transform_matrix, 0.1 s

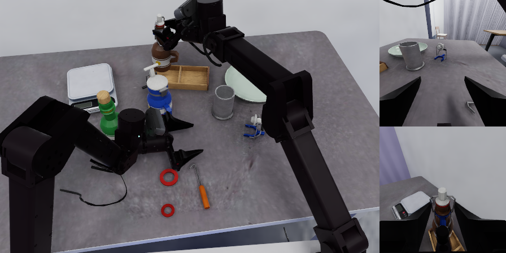R 636 25 208, 59 77 -23, 80 -61 0, 48. L 340 -40 57, 18 -96 -24, -98 -19 0, 87. Camera -117 14 717, 60 -6 -80, -10 -100 0
right matrix: 0.140 0.796 0.590 0.636 0.180 -0.606 0.775 0.025 0.974 -0.002 -0.228 0.208; gripper: 0.048
left matrix: 0.042 -0.983 0.181 0.340 -0.231 -0.186 -0.955 -0.040 0.972 -0.002 -0.235 0.057; gripper: 0.087

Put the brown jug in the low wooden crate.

right matrix: 0.137 0.781 0.609 0.640 0.174 -0.624 0.762 0.023 0.975 0.002 -0.221 0.207; gripper: 0.006
left matrix: 0.041 -0.983 0.181 0.340 -0.231 -0.186 -0.955 -0.040 0.972 -0.002 -0.235 0.057; gripper: 0.088
